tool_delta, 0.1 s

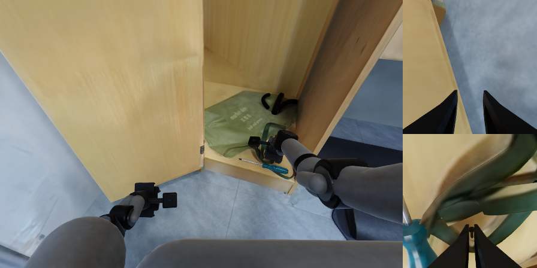R 292 695 538, 3 97 24, 38 -23 89, 5. L -162 645 336, 25 79 55, 2 57 -82, 27. Base. Camera 812, -1 71 70, 100 1 0

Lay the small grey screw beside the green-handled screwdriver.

R495503499499499501495 L500500500500500500502
